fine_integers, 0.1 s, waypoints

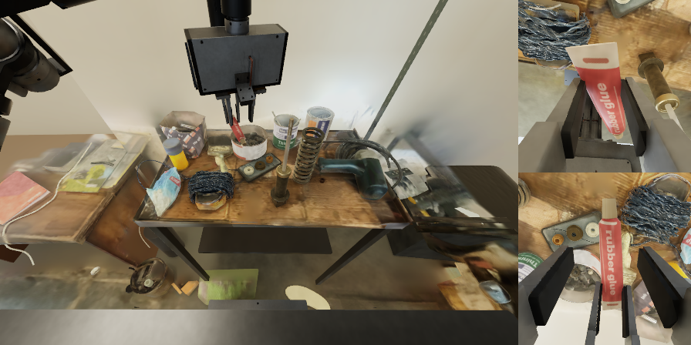R 504 39 283, 13 5 -99, -34 94 0, 39. L 561 67 249, -30 -6 -95, 21 -98 -1, 22. Base. Head 0 48. Camera 144 -2 496, 67 0 -74, 0 -100 0
50416,3871,28278,-5169,29646,391,3908,56085,6681,24949,30600,3249,-4780,2152,0,0,0,1,8383

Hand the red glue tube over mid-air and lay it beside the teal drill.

50615,4671,28078,-5169,29646,391,3898,56105,6688,24967,30600,3249,-4780,1073,0,0,0,0,8333
